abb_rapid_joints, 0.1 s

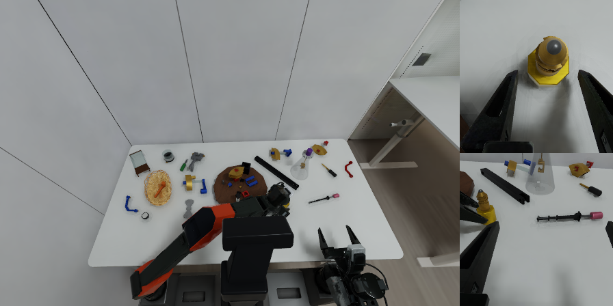R joints 1 -1 -1 0 0 -2, 126 -334 112, 100 2 -2, 2 -100 4, 92. L joints -65 140 -111 16 7 -4, 265 -199 27, 38 -60 -71, -85 -53 0, 51. Camera -75 21 831, 62 0 -79, -3 -100 -2
T_ROB_R: MoveAbsJ [1.2,-0.7,-0.6,0.0,0.0,-2.1], vmax, fine, tool0;
T_ROB_R: g_MoveTo 91.6;
T_ROB_L: MoveAbsJ [-65.4,139.9,-110.8,15.6,7.1,-4.1], vmax, fine, tool0;
T_ROB_L: g_MoveTo 50.9;

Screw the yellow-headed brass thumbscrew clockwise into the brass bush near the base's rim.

T_ROB_L: MoveAbsJ [-65.3,141.3,-112.7,15.7,7.0,-4.1], vmax, fine, tool0;
T_ROB_L: g_MoveTo 50.1;
